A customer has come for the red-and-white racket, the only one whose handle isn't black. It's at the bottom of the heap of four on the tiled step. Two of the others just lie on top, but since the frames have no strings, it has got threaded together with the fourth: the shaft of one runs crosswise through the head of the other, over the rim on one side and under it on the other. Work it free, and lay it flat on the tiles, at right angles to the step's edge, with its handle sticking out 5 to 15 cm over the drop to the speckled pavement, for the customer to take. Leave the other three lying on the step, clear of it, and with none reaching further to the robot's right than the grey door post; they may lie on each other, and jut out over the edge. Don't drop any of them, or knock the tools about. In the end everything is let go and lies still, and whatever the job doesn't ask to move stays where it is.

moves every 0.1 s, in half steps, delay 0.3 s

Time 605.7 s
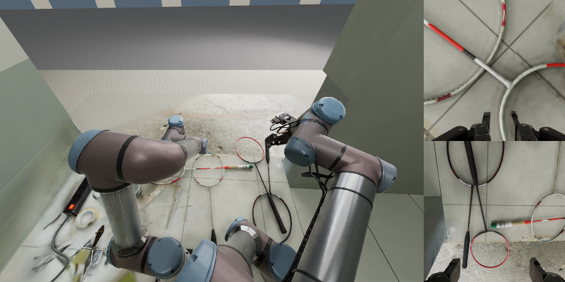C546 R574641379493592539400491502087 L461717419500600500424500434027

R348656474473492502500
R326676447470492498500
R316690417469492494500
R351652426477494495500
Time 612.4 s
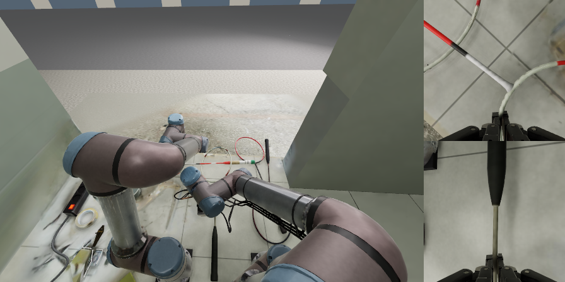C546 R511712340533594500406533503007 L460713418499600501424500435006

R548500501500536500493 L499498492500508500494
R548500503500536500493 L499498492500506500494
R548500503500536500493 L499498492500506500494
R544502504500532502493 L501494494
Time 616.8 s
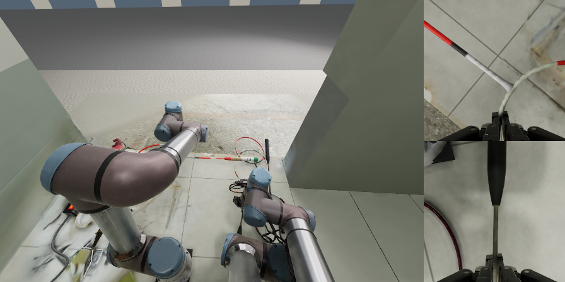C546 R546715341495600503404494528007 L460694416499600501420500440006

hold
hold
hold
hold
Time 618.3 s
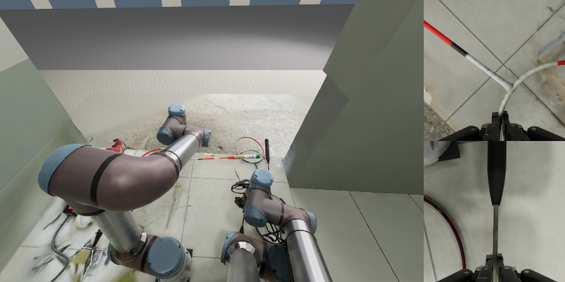C546 R548715340495600503404494526007 L465696412499600501428500431006

L563526428502440498493
L561530424502438498493
L562532420502434498493
L559534415502432498493
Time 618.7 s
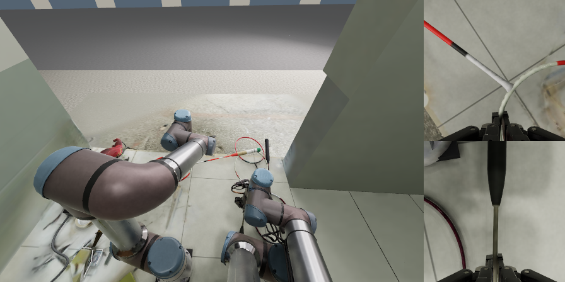C546 R548715340495600503404494526007 L472698405498600501444500417006

L557534413502432498493
L553536411502430498494
L547536410502430498493
L543536411502430498493
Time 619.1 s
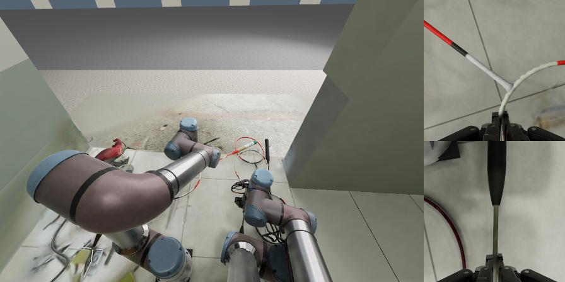C546 R548715341495600503404494526007 L478702397498600501464501407006

L539536413502432498493
L534536414502434498493
L530536415502436498493
L523536421500438498493
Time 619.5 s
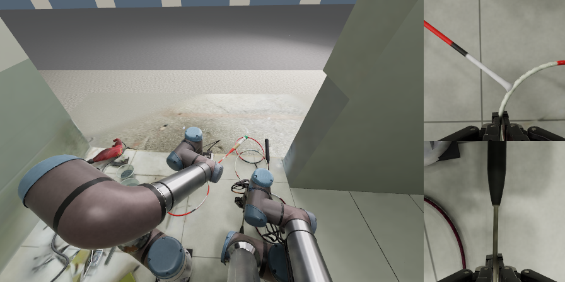C546 R548715341495600503404494526007 L485707385498600502496501400006

L519536424500442498493
L516534430500444498493
L513530435500450498493
L510528443502454498493
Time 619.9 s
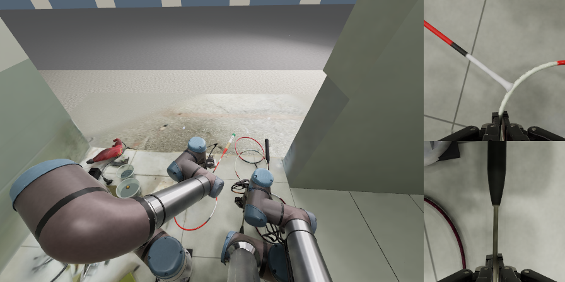C546 R548715341495600503404494526007 L489711375498600502523502403006

L509524451502460498493
L506520458502466498493
L505516468502474498493
L503510478500482500493
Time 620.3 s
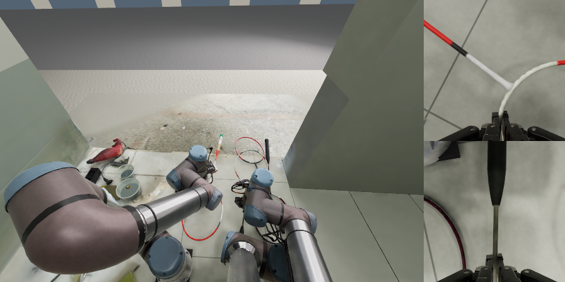C546 R548715341495600503404494526007 L490715367499600501544502410006

L502506486500488500493
L501504494500494500493
hold
hold
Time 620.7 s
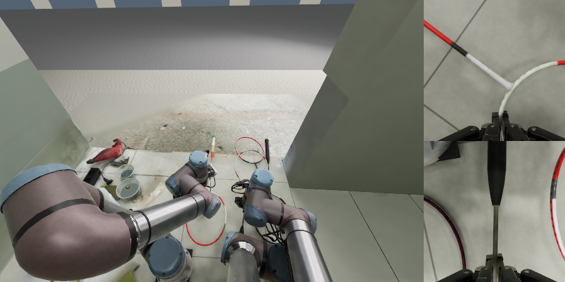C546 R548715341495600503404494526007 L491717363499600502554502416006

hold
hold
R500510498499500496493 L498508500501498504494
R501518496497500492493 L496516497503498508494
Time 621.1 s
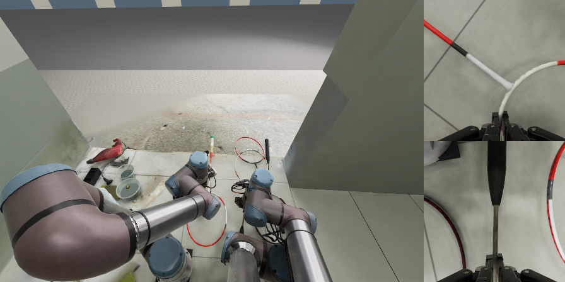C546 R548715341495600503404494526007 L491718362499600502556502417006

R499530496497500492493 L496528497503498508494
R499540496497500493493 L496538497501500506494
R499534496 L498532498
R498536498 L498534500
R498538498 L498538500
R498534498500500500521 L498532500500500500522
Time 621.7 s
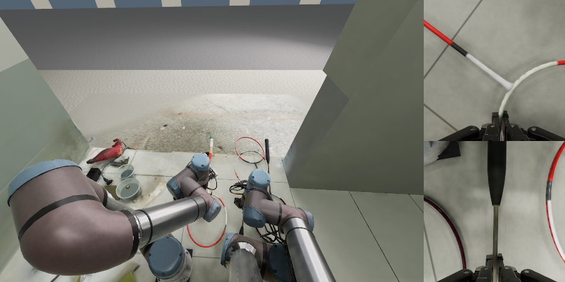C546 R548718340498600502404497526007 L491720362496600503556505418006

R498528498500500500521 L498526500500500500522
R500518498500500500521 L498516500500500500522
R500512498500500500521 L500510500500500500522
R500494498500500500517 L500492500500500500518
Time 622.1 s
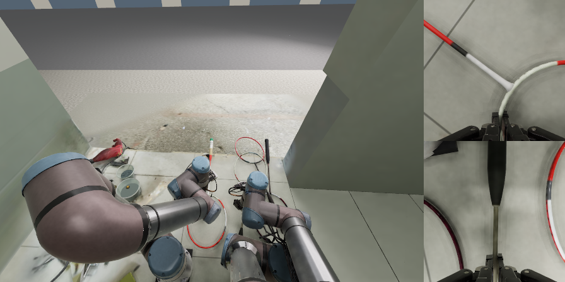C546 R548722340499600502404498527007 L490725362495600503556505417006

R500480498 L500478500
R498480498 L500478500
R500470500 L500468500
R500464500 L500462500
